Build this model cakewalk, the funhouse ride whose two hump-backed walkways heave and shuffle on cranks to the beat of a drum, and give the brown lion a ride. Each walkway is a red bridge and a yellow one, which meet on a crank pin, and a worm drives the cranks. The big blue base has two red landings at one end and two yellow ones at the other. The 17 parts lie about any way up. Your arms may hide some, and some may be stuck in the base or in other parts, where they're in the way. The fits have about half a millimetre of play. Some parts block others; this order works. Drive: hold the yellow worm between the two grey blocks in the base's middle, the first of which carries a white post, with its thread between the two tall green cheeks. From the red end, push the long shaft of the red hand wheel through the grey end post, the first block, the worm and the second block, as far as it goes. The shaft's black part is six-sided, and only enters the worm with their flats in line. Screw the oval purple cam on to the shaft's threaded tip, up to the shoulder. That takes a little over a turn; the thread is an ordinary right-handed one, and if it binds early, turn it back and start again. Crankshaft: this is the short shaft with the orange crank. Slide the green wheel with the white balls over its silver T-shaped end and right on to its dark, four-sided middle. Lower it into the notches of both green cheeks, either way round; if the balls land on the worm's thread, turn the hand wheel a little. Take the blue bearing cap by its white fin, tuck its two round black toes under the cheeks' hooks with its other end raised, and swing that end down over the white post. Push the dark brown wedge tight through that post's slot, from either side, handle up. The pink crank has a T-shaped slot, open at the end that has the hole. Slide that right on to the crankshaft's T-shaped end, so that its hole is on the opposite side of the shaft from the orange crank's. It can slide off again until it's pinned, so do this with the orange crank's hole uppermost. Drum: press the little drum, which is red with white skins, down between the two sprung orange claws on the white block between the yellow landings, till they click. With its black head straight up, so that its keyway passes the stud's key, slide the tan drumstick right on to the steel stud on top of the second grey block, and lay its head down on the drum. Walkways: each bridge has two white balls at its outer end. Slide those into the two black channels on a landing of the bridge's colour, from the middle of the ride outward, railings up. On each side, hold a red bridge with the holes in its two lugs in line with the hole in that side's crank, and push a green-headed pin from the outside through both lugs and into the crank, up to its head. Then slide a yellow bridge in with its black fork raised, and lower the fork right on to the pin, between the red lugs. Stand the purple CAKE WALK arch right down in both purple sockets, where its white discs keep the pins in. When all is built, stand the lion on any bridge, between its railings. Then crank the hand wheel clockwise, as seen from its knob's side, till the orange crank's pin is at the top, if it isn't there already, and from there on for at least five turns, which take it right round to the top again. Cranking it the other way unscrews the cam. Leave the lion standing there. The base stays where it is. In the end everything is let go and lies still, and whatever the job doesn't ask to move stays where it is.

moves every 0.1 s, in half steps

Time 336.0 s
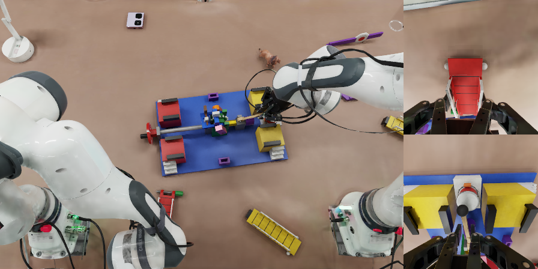C569 R552738360460591494514500401020e617593293 L466754263504586552401498510052e420608297

L526500485
L526500485
L526500485
L526500485
L526500485
L524500487
L517500493
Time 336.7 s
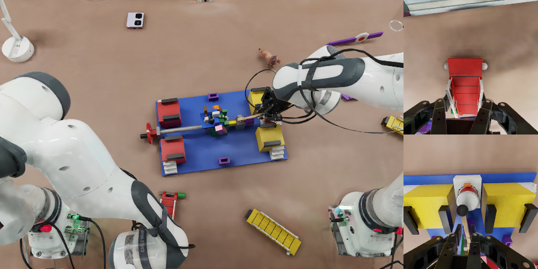C569 R552738360460591494514500401020e617593293 L468754261505586551400500510052e421609298

L509502496
L504502499
hold
hold
